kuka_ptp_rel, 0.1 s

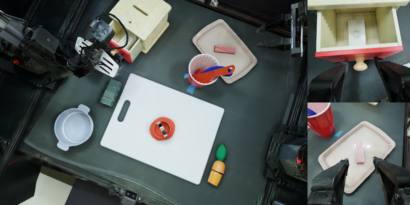R joints -74 13 24 62 69 -122, 300 -194 118, -22 79 -57, 96 27 -1, 37. L joints -10 -9 58 57 51 -127, 100 228 64, 64 -18 -75, -26 -96 1, 43. Camera -100 15 697, 14 4 -99, 37 -93 1

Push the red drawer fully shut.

R: GRIP(38.5)
L: PTP_REL {A1 2.14, A2 0.37, A3 -0.26, A4 1.25, A5 -1.37, A6 0.90}
